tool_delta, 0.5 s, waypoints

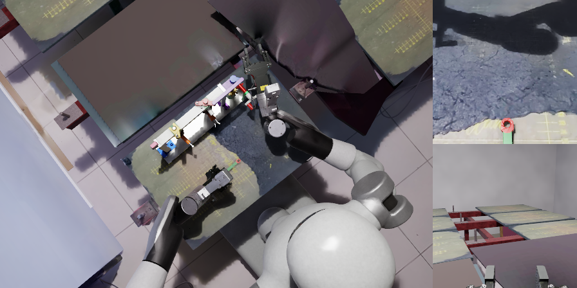R 119 1126 388, -28 -20 94, 96 0 28, 39. L 30 1318 -1, 53 71 46, 65 1 -76, 21. Camera 1302, 0 100 8, 100 0 0

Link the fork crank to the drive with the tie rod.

R500500500500500500499 L502499503500501500479
